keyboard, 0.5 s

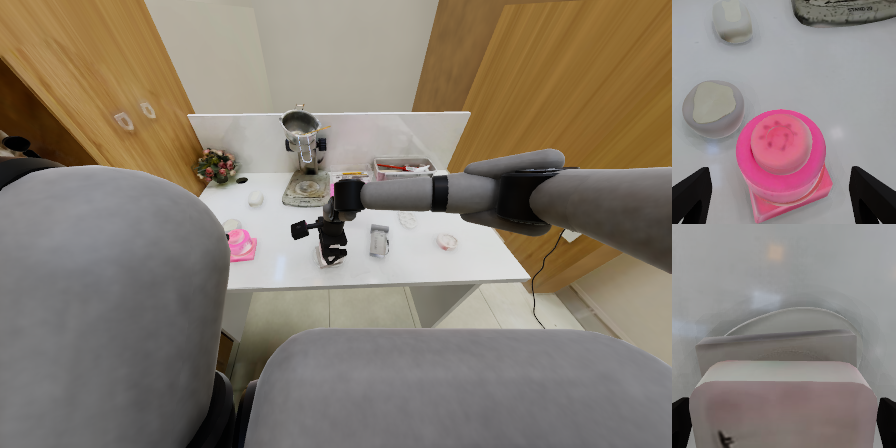R -25 492 371, -17 98 -3, -21 -1 98, 88. L -309 390 335, 17 50 85, 98 0 -20, 66. Base. Camera 534, 0 72 70, 100 0 0

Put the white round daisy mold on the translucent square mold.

R> a5 r7 s5 L> z2
